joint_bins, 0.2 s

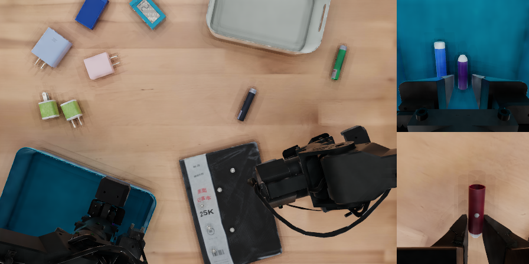R joints 17 97 55 -49 0 -95, -73 -195 35, 0 0 -100, -36 93 0, 13. L joints -32 114 74 -49 0 -12, -195 158 17, 0 -1 -100, 93 -36 0, 24. Camera 4 -3 858, -4 -1 -100, -1 -100 1

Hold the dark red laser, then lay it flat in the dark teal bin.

127 115 125 136 130 149 0 128 121 134 116 127 129 89
